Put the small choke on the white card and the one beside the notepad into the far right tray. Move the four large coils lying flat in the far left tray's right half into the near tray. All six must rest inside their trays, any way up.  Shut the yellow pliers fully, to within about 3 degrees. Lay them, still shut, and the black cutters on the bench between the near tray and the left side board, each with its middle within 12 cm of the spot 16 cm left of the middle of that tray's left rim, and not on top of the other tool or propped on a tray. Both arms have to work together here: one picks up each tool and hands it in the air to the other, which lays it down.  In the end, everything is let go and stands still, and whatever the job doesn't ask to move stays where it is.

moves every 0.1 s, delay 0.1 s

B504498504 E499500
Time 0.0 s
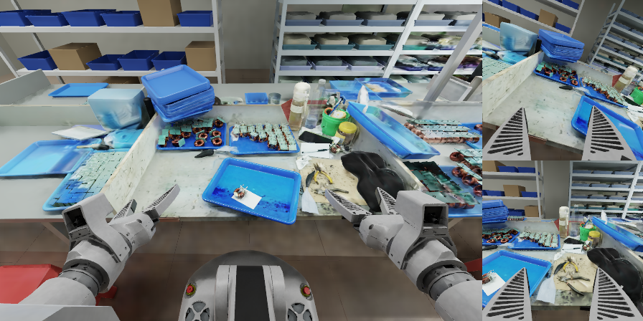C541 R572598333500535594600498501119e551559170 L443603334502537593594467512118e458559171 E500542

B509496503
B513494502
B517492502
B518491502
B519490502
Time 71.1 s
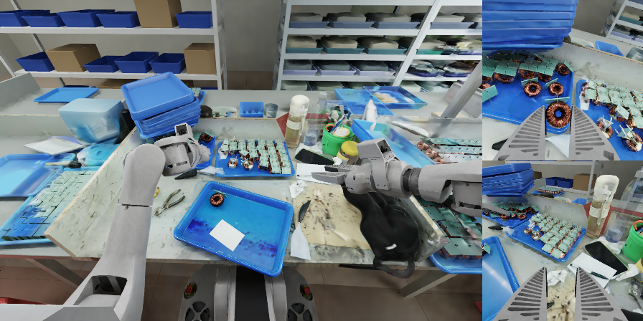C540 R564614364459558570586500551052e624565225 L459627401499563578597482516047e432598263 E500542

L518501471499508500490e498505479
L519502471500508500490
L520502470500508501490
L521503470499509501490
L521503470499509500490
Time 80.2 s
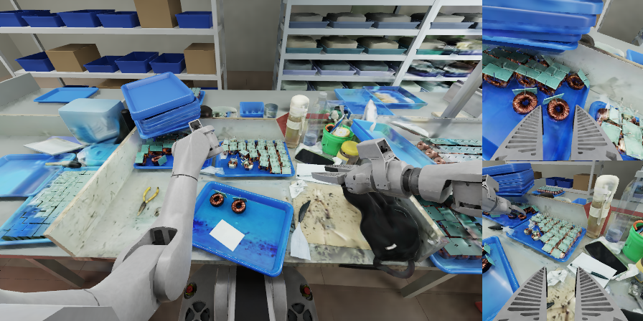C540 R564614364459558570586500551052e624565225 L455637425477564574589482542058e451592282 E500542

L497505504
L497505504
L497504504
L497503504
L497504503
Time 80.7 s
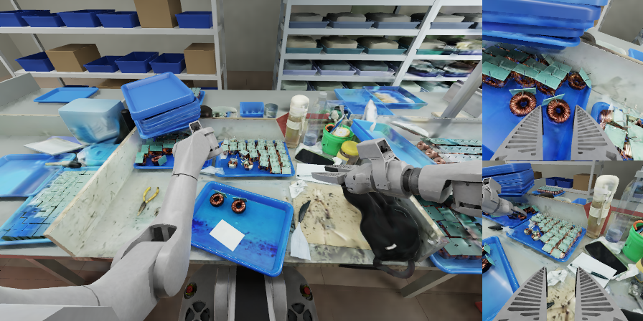C540 R564614364459558570586500551052e624565225 L454639426477564574589482542059e450591283 E500542

L497504503
L497502502e493498503
L498500502500500501460e494498503
L498499501500500501460
L499499500500500500460
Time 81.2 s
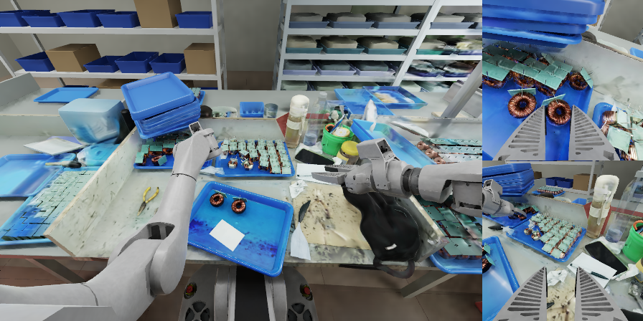C540 R564614364459558570586500551053e624565225 L454641427477564574589483542047e448590284 E500542

L499499500500500500460
L499500500500500500460
hold
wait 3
L503487494
L504474488
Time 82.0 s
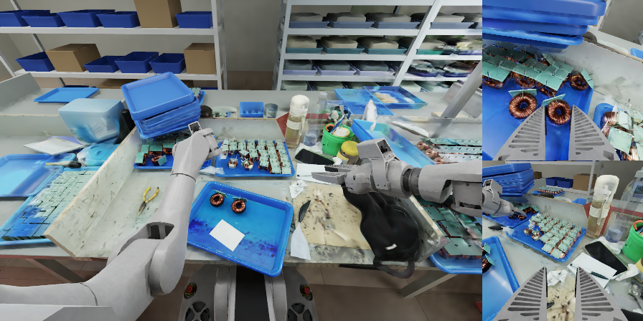C540 R564614364459558570586500551053e624565225 L453640427477564574589483543047e448591283 E500542

L508471483
L509474480500502500490
L514485475500505500490
L516493470499507500490
L518501467499508500490
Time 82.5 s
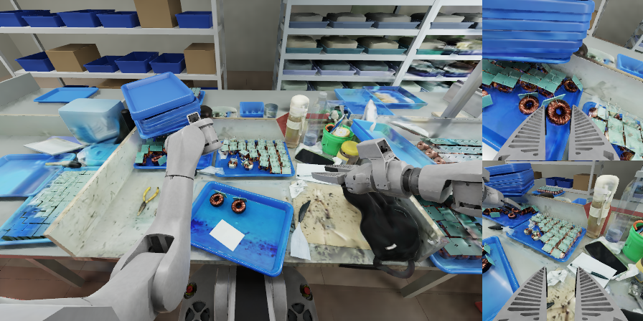C540 R564614364459558570586500551053e624565225 L458627418480563575591483538047e451594278 E500542

L517503467499508500490e504512471
L518505466499508500490e502511471
L517504467499508500490
L518505467499508500490
L517505467500508500490
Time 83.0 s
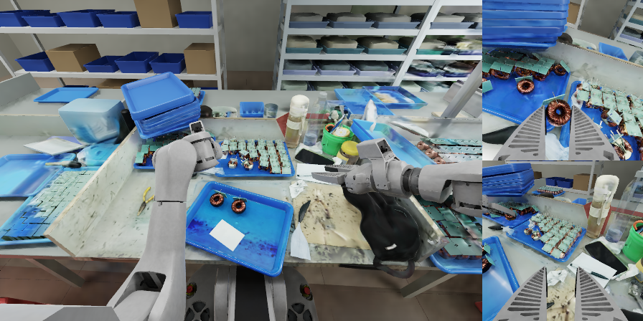C540 R564614364459558570586500551053e624565225 L467626402491563577595483525047e450599264 E500542

L519504467500509499490
L517505466499509500490
L517504467499508500490
L518504467499508500490
L518504467499509500490
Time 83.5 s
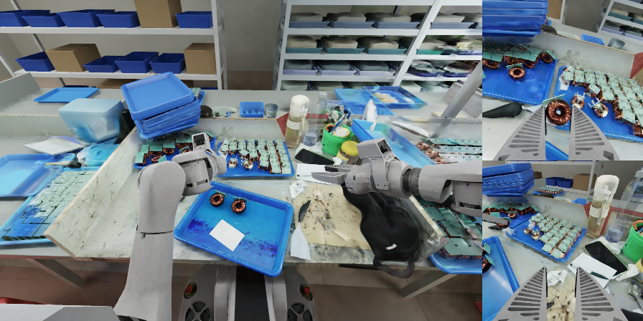C540 R564614364459558570586500551053e624565225 L475626386502563577598483511047e446602251 E500542

L518504467499509500490
L517503467500508501490
L518503466500508500490
L517504466499509500490
L517504467499509500490e479497480
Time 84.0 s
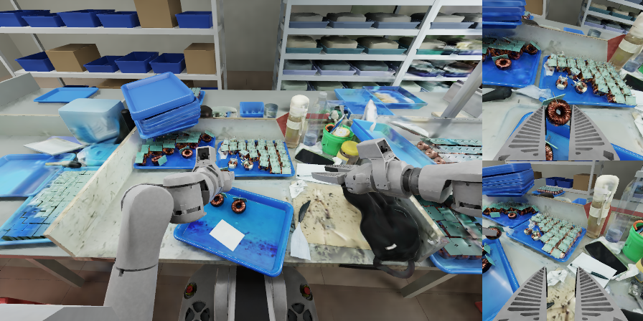C540 R564614364459558570586500551053e624565225 L484626370514563576598483496047e440602240 E500542

L518503467499508500490e476495481
L515502468500507501490
L515502469500508501490
L516502468500508500490
L517502468500508500490
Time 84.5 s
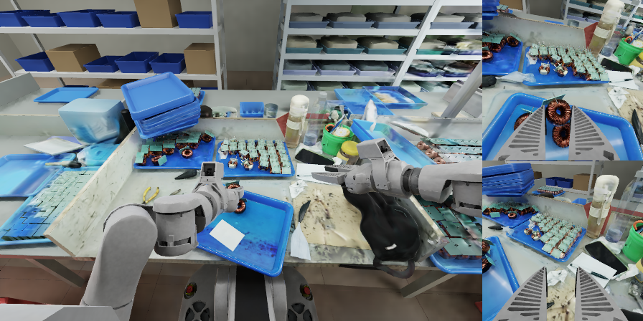C540 R564614364459558570586500551053e624565225 L494627354525564573597483482047e430600231 E500542

L518502468500508500490
L517502468500508500490e469487489
L515503469500508500490e466485492
L506503482500505501490
L506511487499503500490
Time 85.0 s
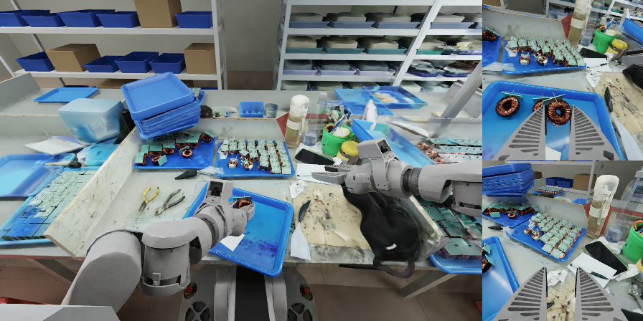C540 R564614364459558570586500551053e624565225 L502628339535563569593483468047e418594224 E500542

L508516488500503499490
L505518488500503500490e477487498
L501517493e482490501
L499514498
L499512500
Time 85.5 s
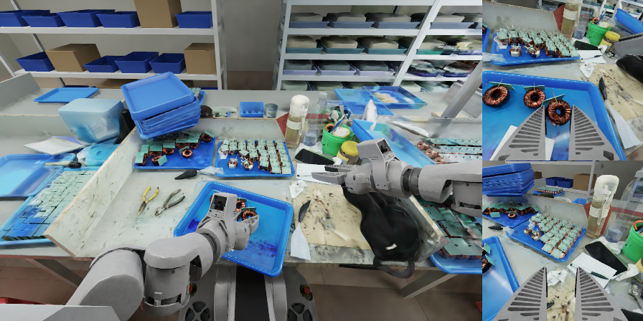C540 R564614364459558570586500551053e624565225 L505634334538564567592483464047e410590223 E500542

L499509500
L499508500
L499506500
L500506500
L500506501
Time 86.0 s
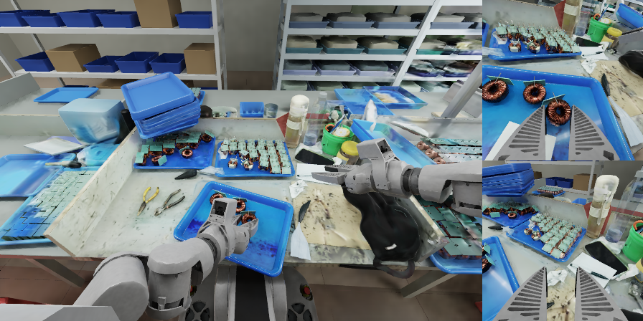C540 R564614364459558570586500551053e624565225 L505639334538564567592483464047e408589223 E500542

L499506501
L499504501
L500502500500500500514
L500500500500500500514
L499500501500500500513
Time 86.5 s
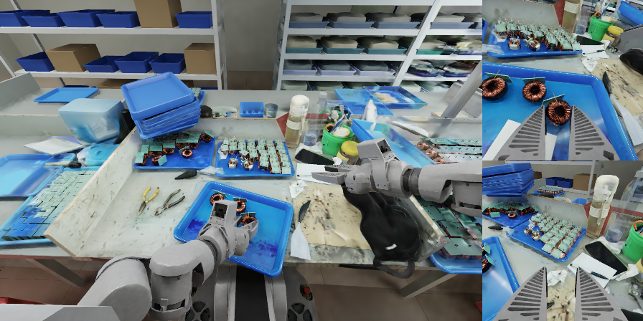C540 R564614364459558570586500551053e624565225 L505640334538564567592483464051e408588223 E500542

L499500501500500500505
hold
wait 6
L500486498
L499472497
L495467503500498500500
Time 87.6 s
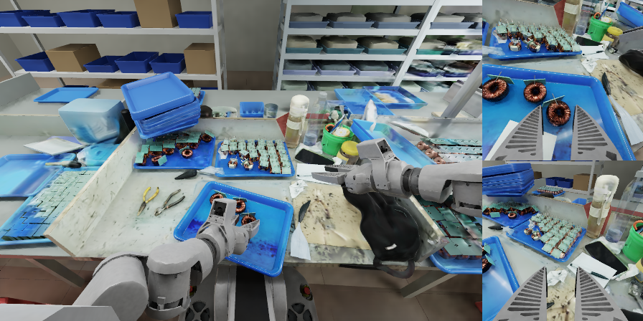C540 R564614364459558570586500551053e624565225 L504637333538564567592483464059e409589223 E500542

L491468509
L485479519501496500500
L481490526501493500500
L479498527501493500500e502504514
L479500528501493500500e499502516
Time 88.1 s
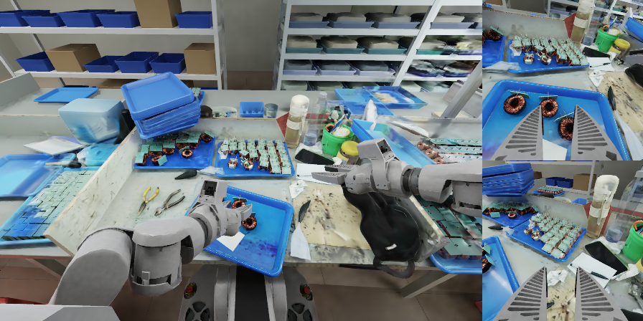C540 R564614364459558570586500551053e624565225 L497627341533564569594483471059e416594225 E500542

L476501530500493501500
L478500530500493501500
L479500529501493501500
L479500528501493500500
L476500530500493500500
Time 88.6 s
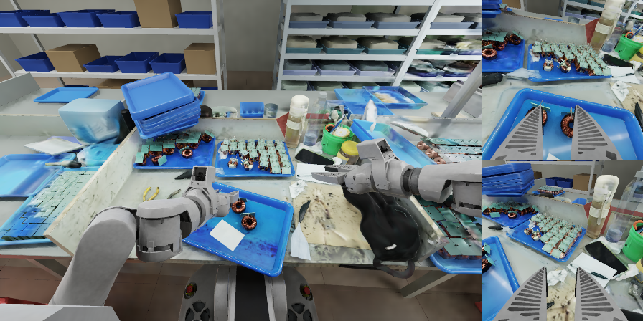C540 R564614364459558570586500551053e624565225 L486629354524564573597485482059e418596232 E500542

L476500531500493501500
L479500529501493501500e502502519
L479500528501493500500e501501518
L477500529501493500500
L477499530500493500500
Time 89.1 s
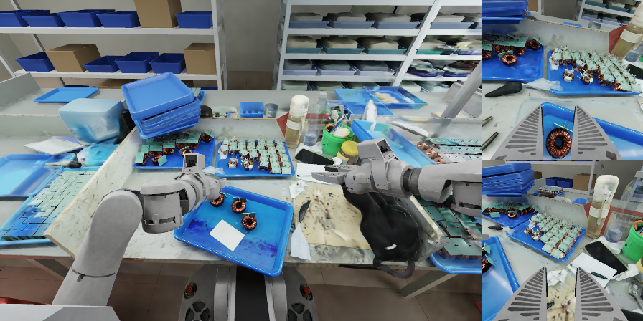C540 R564614364459558570586500551053e624565225 L475630368514565575599486493059e420597240 E500542

L477499530500493501500
L479499529501493501500
L477500529501493501500
L476499530501493500500
L475498531501492501500
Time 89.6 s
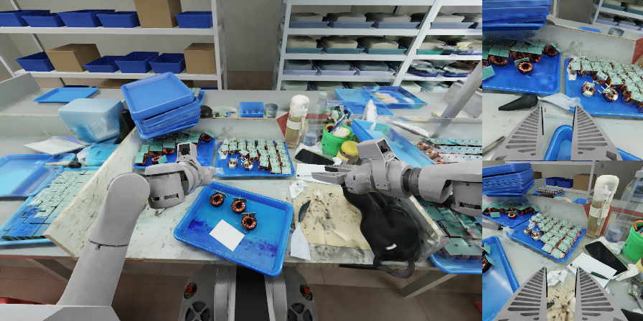C540 R564614364459558570586500551053e624565225 L464631382505565576599487505059e422597250 E500542

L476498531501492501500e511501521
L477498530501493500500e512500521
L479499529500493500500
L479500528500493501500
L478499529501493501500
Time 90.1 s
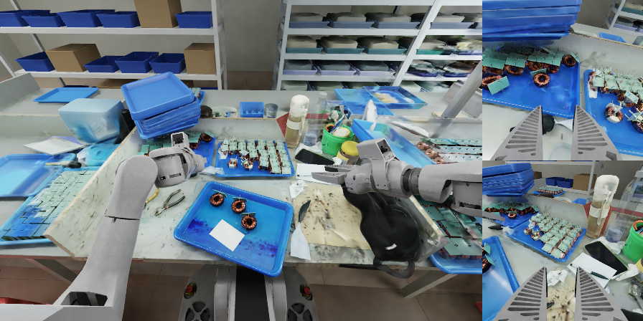C540 R564614364459558570586500551053e624565225 L453632397495565576598488517059e426597260 E500542

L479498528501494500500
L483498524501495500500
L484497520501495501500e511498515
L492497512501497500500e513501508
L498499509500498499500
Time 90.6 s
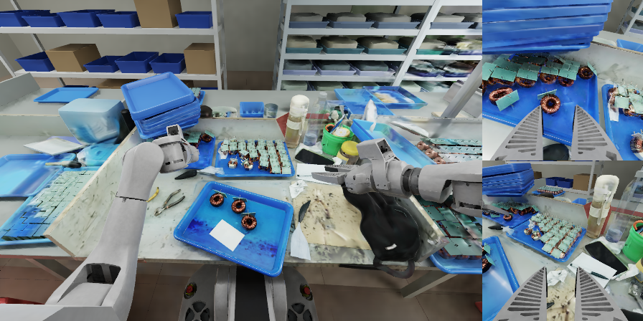C540 R564614364459558570586500551053e624565225 L443632408487564576596489526059e428595268 E500542

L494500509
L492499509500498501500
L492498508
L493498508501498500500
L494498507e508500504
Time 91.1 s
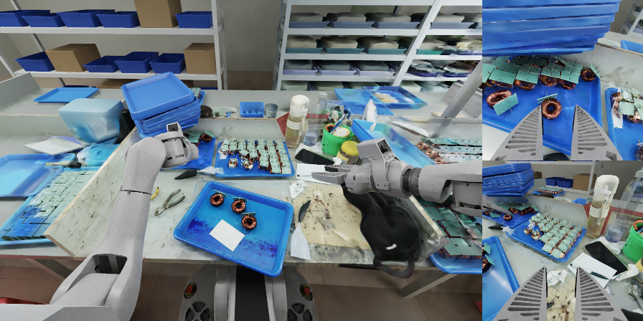C540 R564614364459558570586500551053e624565225 L442633411486565575595489528059e430594271 E500542

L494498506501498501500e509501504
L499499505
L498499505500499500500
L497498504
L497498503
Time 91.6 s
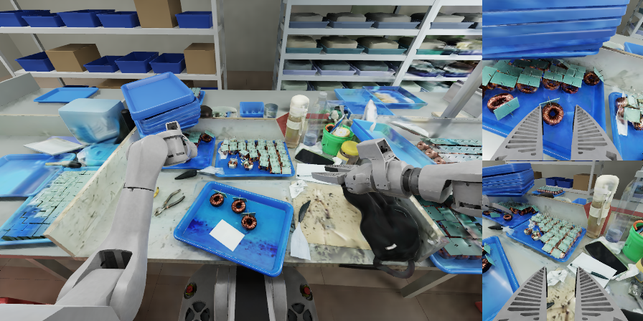C540 R564614364459558570586500551053e624565225 L440633413484565575595489530059e432594272 E500542

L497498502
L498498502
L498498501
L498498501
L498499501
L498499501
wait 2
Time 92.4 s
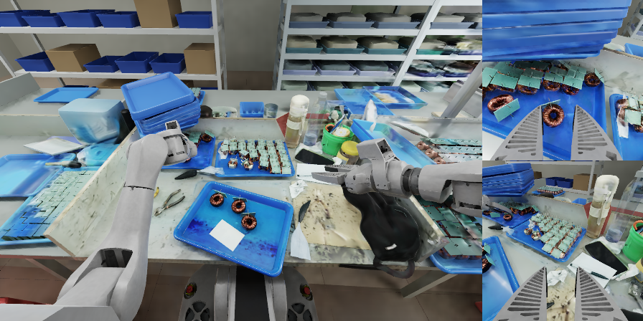C540 R564614364459558570586500551053e624565225 L439632414484564575595489530059e432594273 E500542

hold
L496507500
L493512501500499501500
L493515499
L498510499
L499509500
L501509501
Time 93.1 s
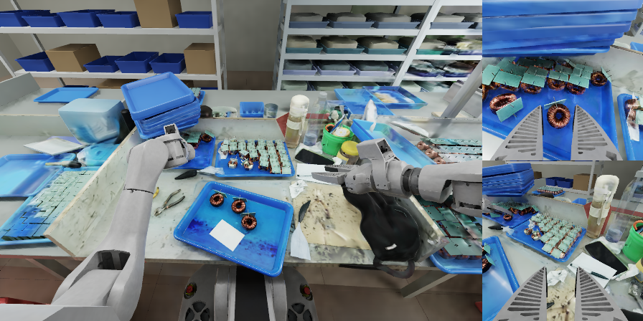C540 R564614364459558570586500551053e624565225 L436636415482564575594490532059e430594272 E500542

L501509501
L501508501
L500508500e504502499
L500507500e505502499
L503509500
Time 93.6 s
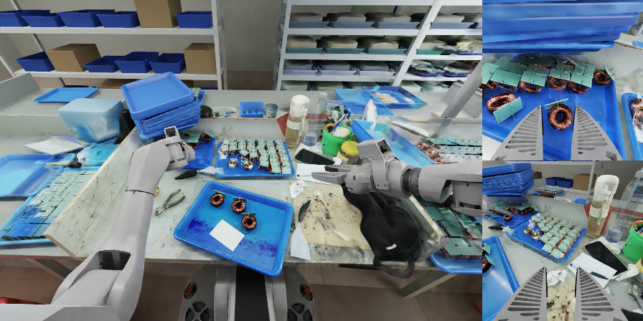C540 R564614364459558570586500551053e624565225 L435639416481563575594490532059e430594272 E500542

L502508499
L502504500499500499460
L502502499500500500460
L502502499500500500460
L502502499500500500460
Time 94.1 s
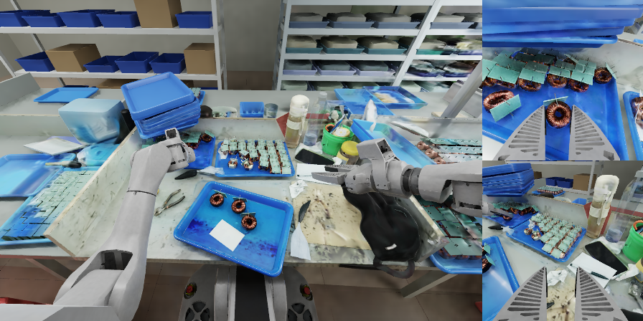C540 R564614364459558570586500551053e624565225 L436641416482564575594490532047e431594272 E500542

L502502499499501500460
L502501499
L502502499
L501502499
hold
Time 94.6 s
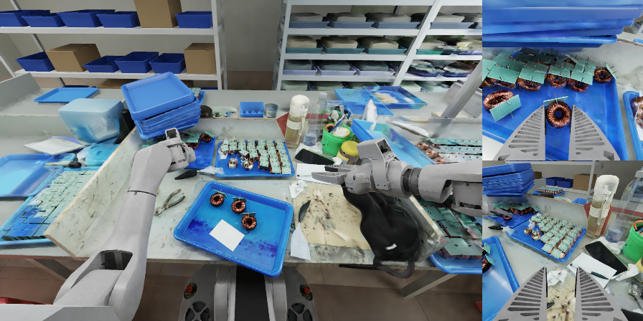C540 R564614364459558570586500551053e624565225 L436641416482564575594490532047e431594272 E500542

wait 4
L503488493
L504474488
L506468485
L509470482501501499490
L516480477501504499490
L520489473500506500490
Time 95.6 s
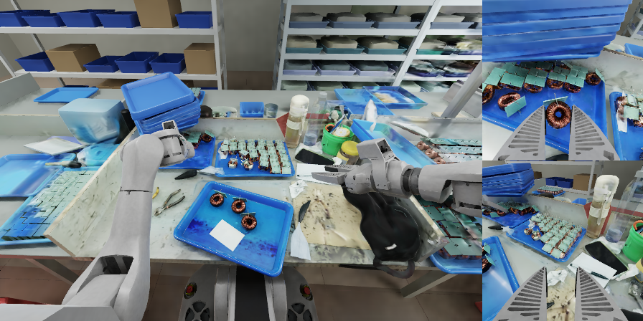C540 R564614364459558570586500551053e624565225 L439629409484564575595490530047e434596269 E500542

L522497471500507500490
L522500471500508500490
L523502471500508500490
L523501471500508500490
L524501471500508500490
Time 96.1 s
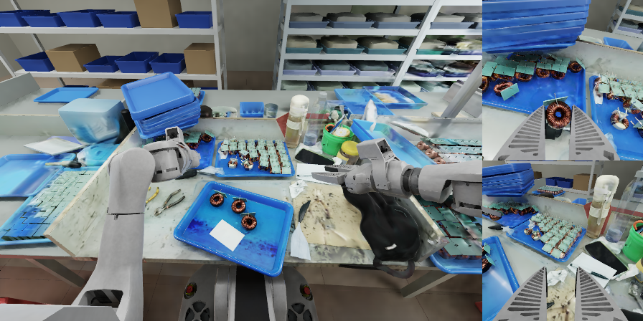C540 R564614364459558570586500551053e624565225 L450627394493564577598490517047e434599258 E500542

L523501471500508500490
L524501471500508500490
L523501471500508500490
L523501470500508500490e484498479
L523501470499508500490e481496480
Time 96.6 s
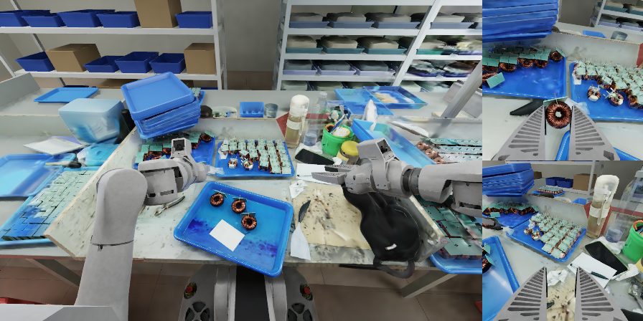C540 R564614364459558570586500551053e624565225 L462627380505564577599489503047e430600247 E500542

L519500472500507501490
L520499473501508501490
L523500472500508500490
L523500472500508499490
L524500471500508499490e478490484
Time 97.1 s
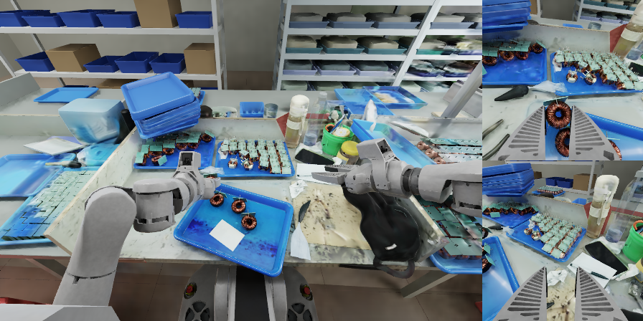C540 R564614364459558570586500551053e624565225 L474628365515564575599490489047e423598237 E500542

L523500471500508500490e476488486
L519499473501507501490
L521499473501507500490
L522499473500507500490
L522499473500508500490e479487493
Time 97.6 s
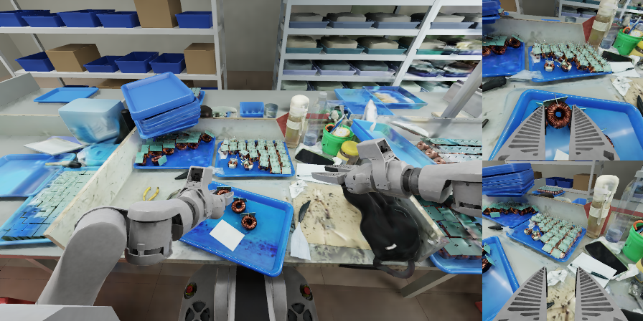C540 R564614364459558570586500551053e624565225 L486628350526564572596490475047e414593230 E500542

L522499472500508500490e476484495
L520499473501507500490
L522498473501507500490
L522499472500508500490
L522498473500508500490
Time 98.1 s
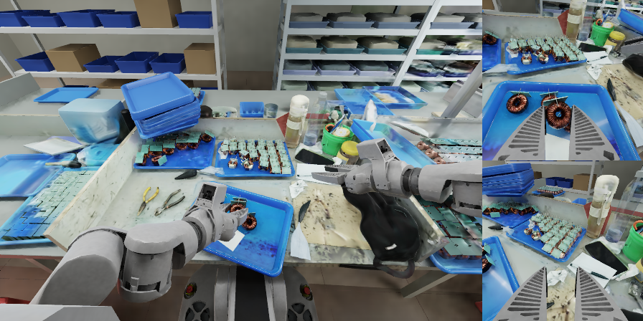C540 R564614364459558570586500551053e624565225 L497628336536565567592490461047e406588227 E500542

L522498474501507500490e485488502
L523498474501507499490e484488503
L519500475501507500490
L512499485501505500490
L509506491500503500490
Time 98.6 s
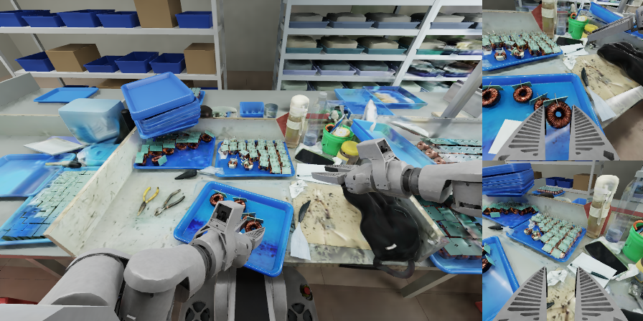C540 R564614364459558570586500551053e624565225 L508629322544565562586490449047e400583227 E500542

L509512492501503499490
L509514491e491492502
L503514494
L501512499
L500510502
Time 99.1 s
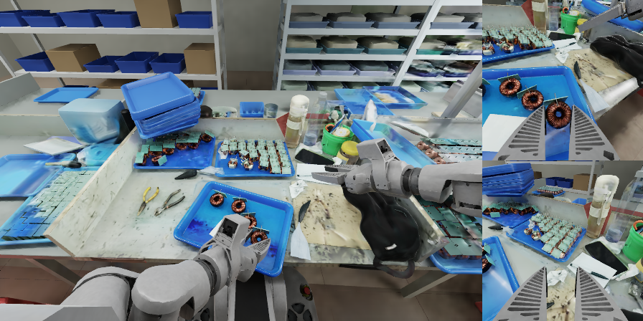C540 R564614364459558570586500551053e624565225 L512635317547564560584489446047e397581228 E500542

L500507502
L500505502
L500504501
L500503501
L501503501
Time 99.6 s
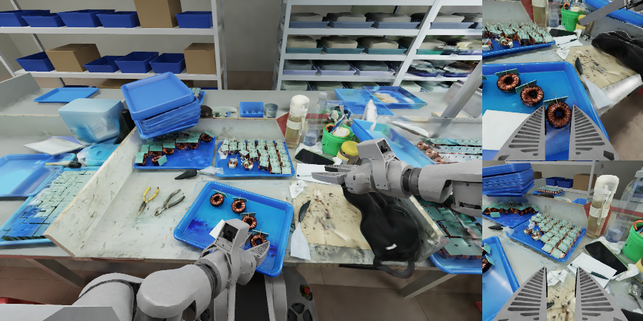C540 R564614364459558570586500551053e624565225 L512639317547564560584489446047e397580228 E500542

L501504501
L501502502
L500500502500501500514
L500499502500501500513
L500499501500500500512
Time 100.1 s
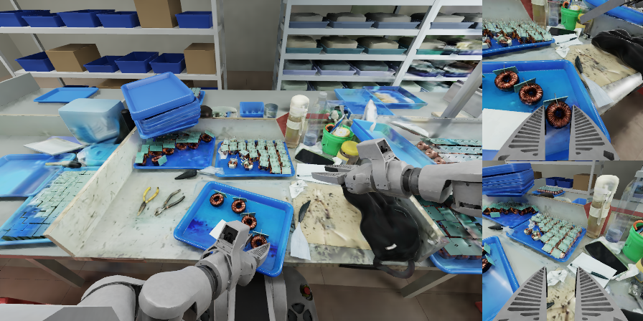C540 R564614364459558570586500551053e624565225 L512641317547564560583489446052e396580228 E500542

hold
hold
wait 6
L499487501
L497474501
L497466501
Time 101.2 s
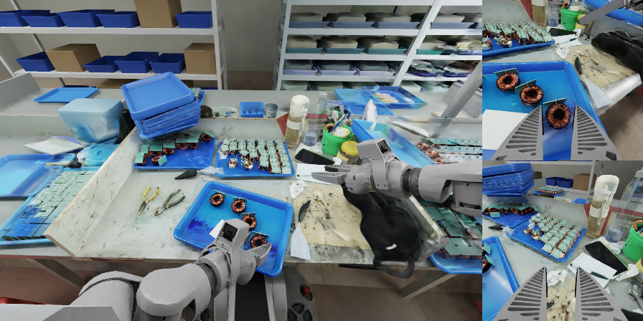C540 R564614364459558570586500551053e624565225 L512637317547565560583489446058e397580228 E500542

L498467500
L497467501
L497466502
L499479502
L500492503
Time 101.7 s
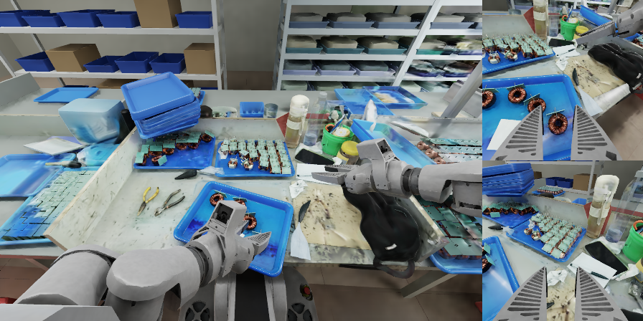C540 R564614364459558570586500551053e624565225 L510622317547565560583489446058e401584227 E500542

L499499502
hold
hold
hold
hold
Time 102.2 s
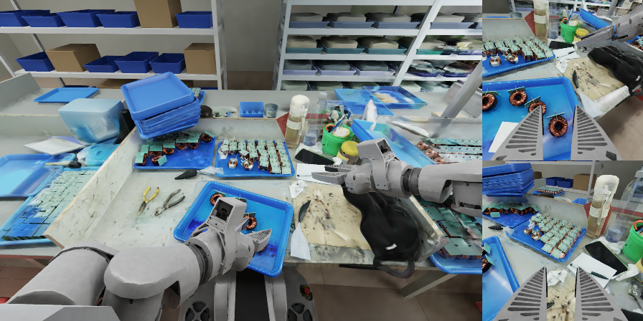C540 R564614364459558570586500551053e624565225 L510621318547564560583489446058e402585227 E500542

hold
hold
hold
hold
hold
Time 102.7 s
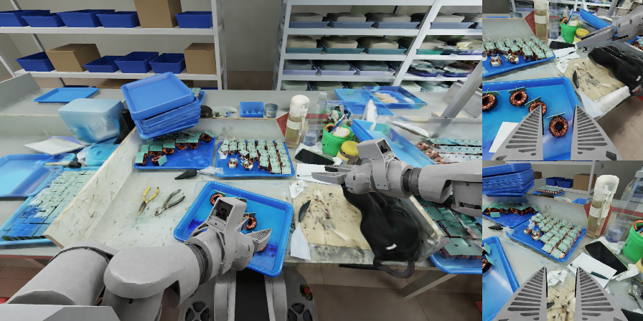C540 R564614364459558570586500551053e624565225 L510621318547564560584489446058e402585227 E500542

hold
hold
hold
hold
hold
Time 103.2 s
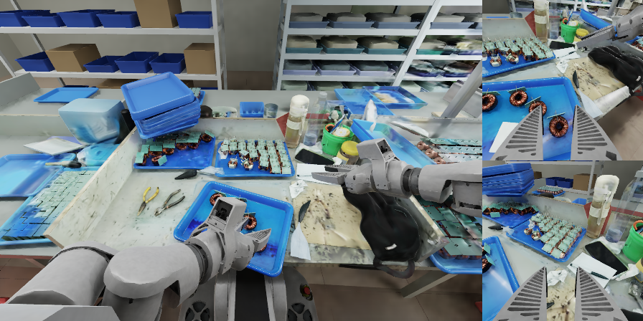C540 R564614364459558570586500551053e624565225 L510621318547564560584489446058e402585227 E500542

done
